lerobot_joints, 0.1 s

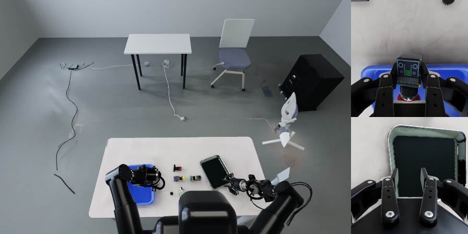R joints 84 -47 -54 84 26 19 6, 363 -262 65, 35 45 -82, 83 25 49, 39. L joints -98 20 42 -94 -67 29 9, 358 206 85, 21 -1 -98, -98 3 -21, 38. Camera -44 71 1294, 62 1 -78, 2 -100 0
{"right_j1.pos": 83.5, "right_j2.pos": -46.8, "right_j3.pos": -54.3, "right_j4.pos": 84.2, "right_j5.pos": 26.2, "right_j6.pos": 19.3, "right_j7.pos": 5.9, "right_grip.pos": 45, "left_j1.pos": -97.8, "left_j2.pos": 20.4, "left_j3.pos": 41.7, "left_j4.pos": -93.8, "left_j5.pos": -67.3, "left_j6.pos": 29.3, "left_j7.pos": 9.0, "left_grip.pos": 43}

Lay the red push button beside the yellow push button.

{"right_j1.pos": 82.5, "right_j2.pos": -49.5, "right_j3.pos": -55.7, "right_j4.pos": 85.1, "right_j5.pos": 21.5, "right_j6.pos": 18.4, "right_j7.pos": 10.3, "right_grip.pos": 46, "left_j1.pos": -97.9, "left_j2.pos": 15.4, "left_j3.pos": 41.4, "left_j4.pos": -89.5, "left_j5.pos": -70.3, "left_j6.pos": 29.3, "left_j7.pos": 9.9, "left_grip.pos": 0}
